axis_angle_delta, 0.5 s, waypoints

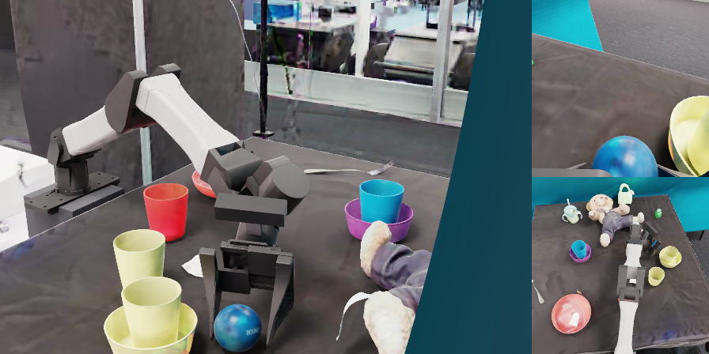R 595 -252 19, 35 -83 -44, -91 -40 4, 72. Camera 1081 -919 568, -52 77 -37, 83 56 0

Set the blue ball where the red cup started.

position: 0.8 -0.3 0.3; rotation: -0.05 -0.78 0.63 2.3; gripper: 3.1
